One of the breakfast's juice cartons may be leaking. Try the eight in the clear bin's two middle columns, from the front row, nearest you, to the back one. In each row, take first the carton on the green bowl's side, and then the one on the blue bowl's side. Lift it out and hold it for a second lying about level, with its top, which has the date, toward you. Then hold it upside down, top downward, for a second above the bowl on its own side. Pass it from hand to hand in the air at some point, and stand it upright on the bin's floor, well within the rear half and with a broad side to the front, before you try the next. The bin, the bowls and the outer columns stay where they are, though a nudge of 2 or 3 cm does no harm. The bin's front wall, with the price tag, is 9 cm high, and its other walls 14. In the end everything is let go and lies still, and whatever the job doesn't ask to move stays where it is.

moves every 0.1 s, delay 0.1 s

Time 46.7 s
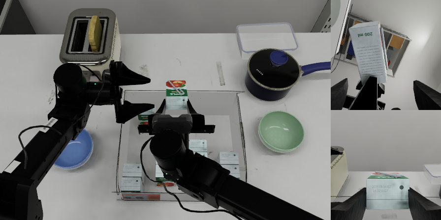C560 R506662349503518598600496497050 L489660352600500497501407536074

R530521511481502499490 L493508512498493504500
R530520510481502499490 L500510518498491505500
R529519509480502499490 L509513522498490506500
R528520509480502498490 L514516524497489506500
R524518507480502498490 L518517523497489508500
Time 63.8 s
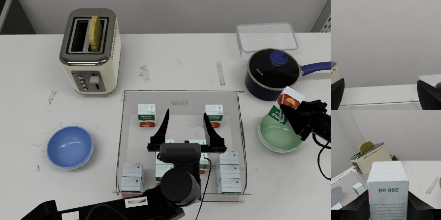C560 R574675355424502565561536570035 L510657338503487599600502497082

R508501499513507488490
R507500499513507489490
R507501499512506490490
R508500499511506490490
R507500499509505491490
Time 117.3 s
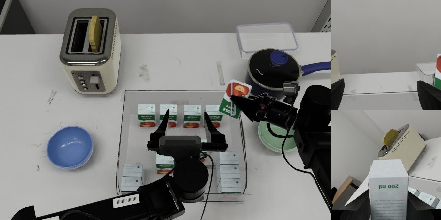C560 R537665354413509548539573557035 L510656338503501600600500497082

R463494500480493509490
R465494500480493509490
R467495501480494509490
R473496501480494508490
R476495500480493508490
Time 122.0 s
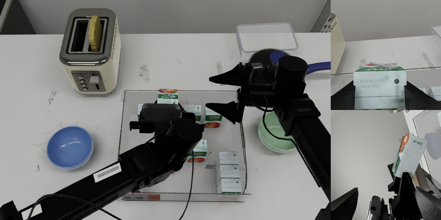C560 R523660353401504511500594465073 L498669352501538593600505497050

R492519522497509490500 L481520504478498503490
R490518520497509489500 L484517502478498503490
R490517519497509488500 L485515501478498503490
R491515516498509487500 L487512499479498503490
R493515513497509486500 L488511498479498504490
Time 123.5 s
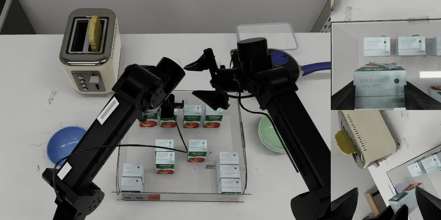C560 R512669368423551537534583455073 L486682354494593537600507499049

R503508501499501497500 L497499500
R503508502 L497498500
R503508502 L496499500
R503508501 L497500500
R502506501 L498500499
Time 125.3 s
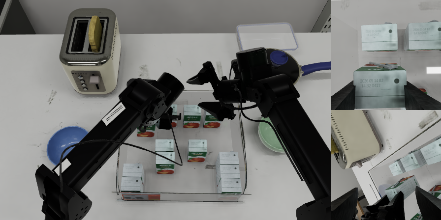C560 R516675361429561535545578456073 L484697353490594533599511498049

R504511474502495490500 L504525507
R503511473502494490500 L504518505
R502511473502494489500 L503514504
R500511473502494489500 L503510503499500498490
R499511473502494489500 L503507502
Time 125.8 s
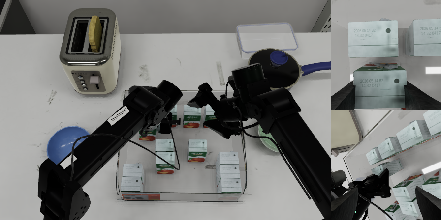C560 R517681348437571531561570463073 L484706355491594533599510498049

R497511474502494488500 L503505501499500499514
R496511475503494488500 L502504500498500499512
R493512476503493488500 L502499500498500499507
R492511478502493487500 L502496499
R489511481502494487500 L503487497
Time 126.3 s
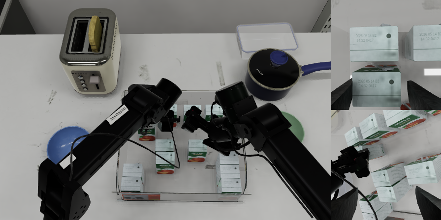C560 R515686336448581527577558473073 L484705356492594534600509499060

R487511483502494487500 L502480496
R485510487502494486500 L496475494497501496510
R484510489502494486500 L490476493497501493510
R485510491502495486500 L486475494497501488505
R486509492502495487500 L486474496497502485500
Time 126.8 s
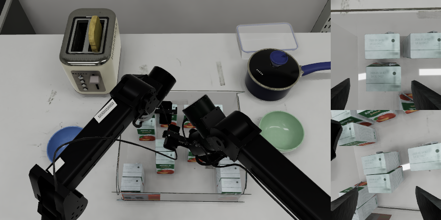C560 R507692328464590524590540484073 L482692355498594535600503499069

R488508496501496487500 L487482496496503483500
R490507498501496487500 L488489496495503481500
R493506499501497487500 L491492497496503479500
R495505499501497487500 L494493498497504479500
R497504500501498487500 L498494499497504478500
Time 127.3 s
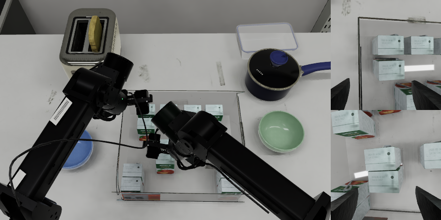C560 R500695327481595524597522492073 L473683354523592532597476499069

R498503500500498487500 L499494499497504478500
R498503500500498489500 L501495499497504478500
R499503500500498489500 L502495499498505478500
R498503501500499491500 L502495499499505479500
R498503501500499492500 L502494499499505480500
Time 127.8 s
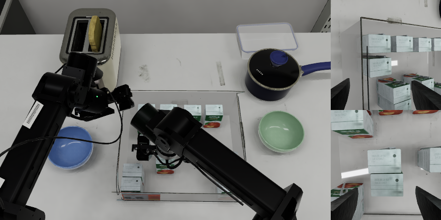C560 R497697328496597525600505497073 L470680354551581529585447498069

R500502500500500495500 L502493499499504483500
R502501499500500497500 L501493498500504485500
R502500499 L502495498500503490500
L504496499500503494500
L505498499500503497500
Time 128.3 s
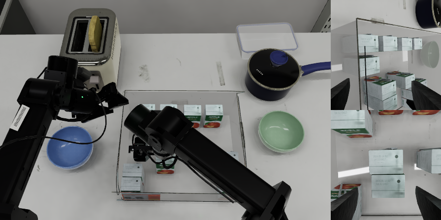C560 R497697328500597524600501498073 L468678354566570527573432497069

L504499499500502497500
L504500499499502497500
L504499499499502497500
L503500499
hold
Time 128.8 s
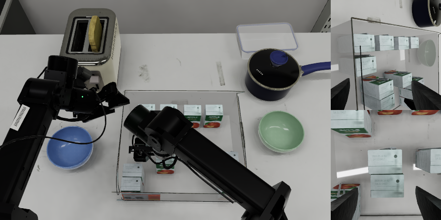C560 R497697328501597525600500498073 L469678354568568526571430495069

hold
hold
hold
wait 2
R500509501
R499517501
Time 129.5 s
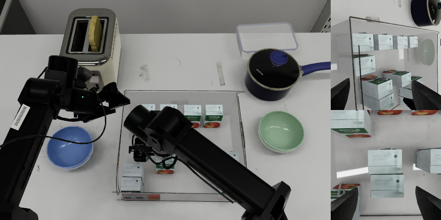C560 R497698328501597524600499498073 L469678354569568526571430495069

R498521501
R498519502
R498515502502500502490
R497512502501500502490
R498505502501500502470
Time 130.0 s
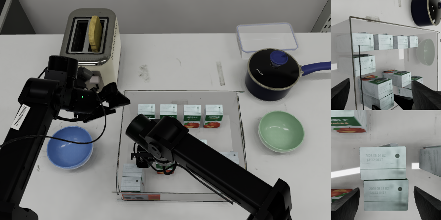C560 R497708328502597524600498498066 L469678354569568526571430495069

R499500501501500501475
R499497500501500501487
R500497500501500501489
R500497500501500501490
R500497500501500501490
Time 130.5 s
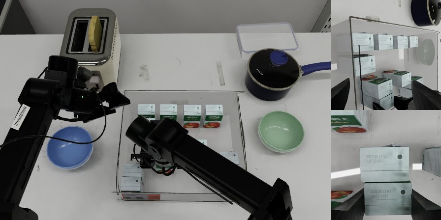C560 R497710328502597524600499498049 L469678354569568526571430495069

R499490499502500501490 L501499500500500498500
R499483498504500501490 L503497499500500495500
R501473492511499501490 L506494499500499492500
R504467487516499502490 L508491499500499490500
R504464485520498503490 L509489500500499489500
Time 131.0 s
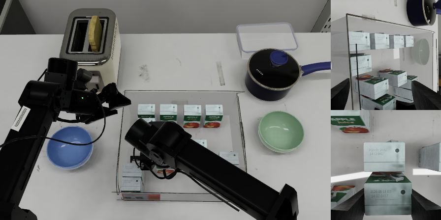C560 R497703325501595532600499500049 L471678353573563525566425496069

R503465489522498504490 L509490500500500488500
R503463497523498504490 L509489499500500487500
R502461503524498505490 L510487499500501486500
R502461513524498505490 L510485499499501486500
R502462522525498505490 L510486498499502487500
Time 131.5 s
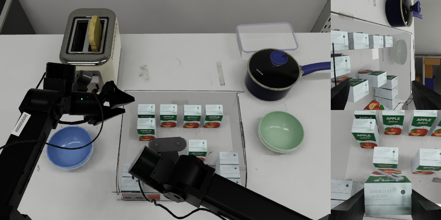C560 R499687319492580560600505507049 L475674353584548524550414497069

R500465529525499505490 L510486498499502487500
R499466533525499505490 L510485498499503487500
R498467534525500504490 L510485498499503487500
R498468532526500504490 L510485498498504487500
R497471528526501504490 L509485498498504488500
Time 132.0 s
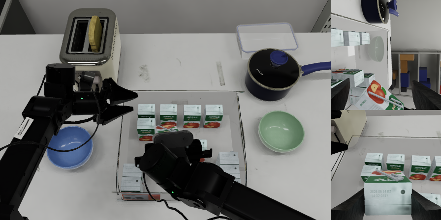C560 R499674331486553583599507513049 L479670353593531520532405499069

R497472525526501504490 L509485497498505488500
R497473520525502504490 L509487497498505489500
R497473516525503503490 L508486497499506490500
R498474512524505503490 L508487498499506491500
R499476510522506502490 L508489498498507492500
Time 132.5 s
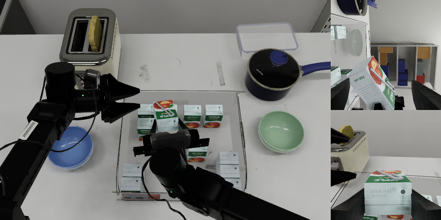C560 R498668340487520597599503513049 L483664352598515512515401500069

R500479508520507501490 L507491499497507493500
R499482505519506501490 L507492499498507493500
R499482504518506501490 L507493499498506494500
R499482504518505501490 L507493499499506495500
R499483504518504502490 L506493499499505496500
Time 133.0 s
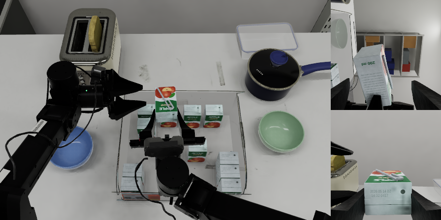C560 R498663344498492600600498502049 L486662352600504502504400502069

R499484503518504502490 L505494499499505496500
R500487501512502502490 L503496499499503498500
R501489500506500502490 L502497499
R500491499503498501490 L501498499
R498493499503498501490 L501498499
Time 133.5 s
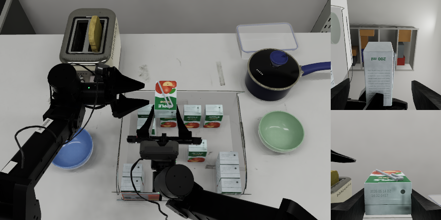C560 R498660345504477597600498496049 L487660352600501497501400503069

R498493499503498501490 L501498499
R498493500503497501490 L501498499
R497496500502497500490 L501498499
R498497500
R499498499
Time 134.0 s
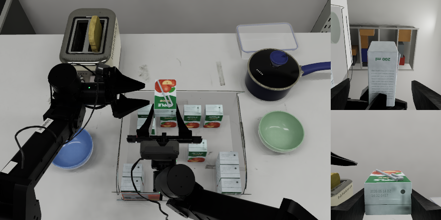C560 R497659345502475597600499497049 L487660352600501497501400503069

hold
hold
hold
L511498498
L521495496
L528497497
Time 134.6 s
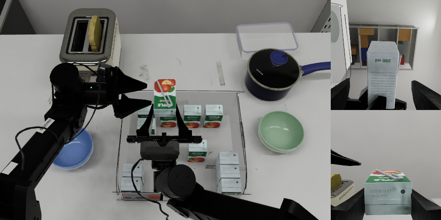C560 R497659344501475597600499498049 L490659351600501496501400504069

L528499500
L522501503501498500489
L515503504500498500489
L507504504500498500460
L502503504501499500465
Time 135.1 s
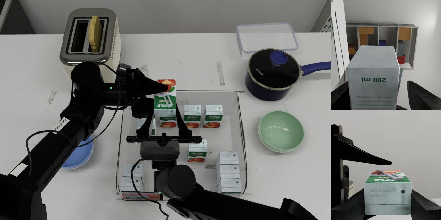C560 R497659344501475597600499498049 L501658349600500495501400503053

L500503503501499500480
L500502503501499500490
L500502503501499500490
L500502503501499500490
R500501501499501500533 L500502503
R500501500499501500533 L500501502
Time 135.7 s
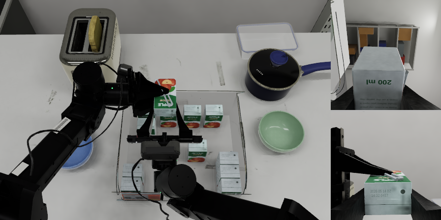C560 R497658345501474597600499498054 L501659350600501496501400504035

R501502500499501500522
R501504499 L500497499
R501502496495501499500 L496497504506500499490
R501499492491501500500 L492496510511500499490
R500499491489501500500 L486496519514497500490
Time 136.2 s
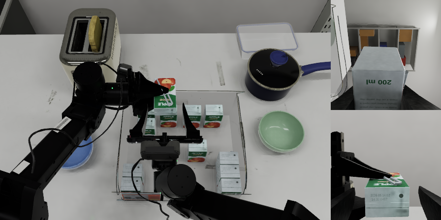C560 R498657343502477597600499498081 L500659352600501497501400500035

R500501493490501500500 L483495523515494501490
R500504495491501499500 L476499519515493501490
R500503495492501500500 L470503514515492501490
R500502494492501500500 L466506506515492502490
R501501494492501500500 L465505498517493502490
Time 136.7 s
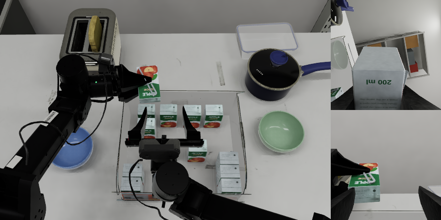C560 R497656340502490600600499498081 L489660361600502508504402478035

R501501494492501500500 L466505492518493503490
R501501494492501500500 L467507490518493503490
R501502496495501500500 L467507489518494504490
R502503498 L467507488518494505490
R501502500 L467508487518493505490
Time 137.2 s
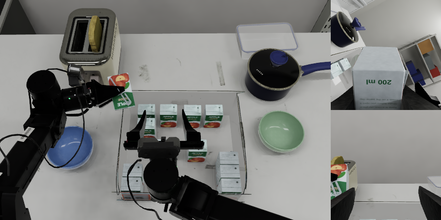C560 R497656338501500600600498499081 L472664358597503523514412455035

L468509486517493505490
L469508486518493506490
L469507485518493507490
L469508485518493507490
L468509486517493507490
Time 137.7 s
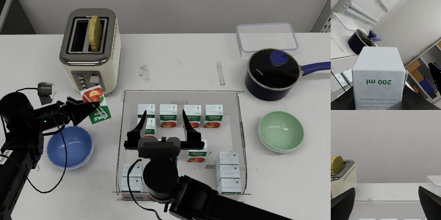C560 R497656338502501600600499498081 L455669352593505537529428437035

L470508486517493508490
L472506487517493508490
L478506488517493509490
L481505490516492509490
L485503492516492509490
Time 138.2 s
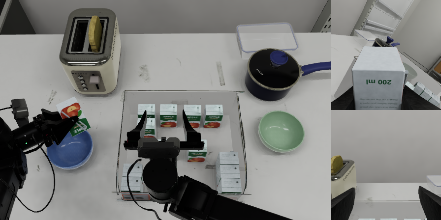C560 R497656338502501600600499498081 L441674346586505551546450427035

L486503494515492509490
L489502495515492509490
L490501496514492509490
L492500497513492509490
L493501498513492509490
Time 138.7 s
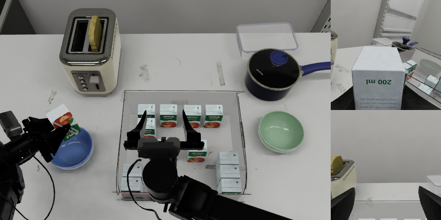C560 R497656338502501600600499498081 L435676343578504563562475425035

L493501498511493508490
L493500498510494507490
L493500498509495506490
L493501498507495505490
L496499499504497503490
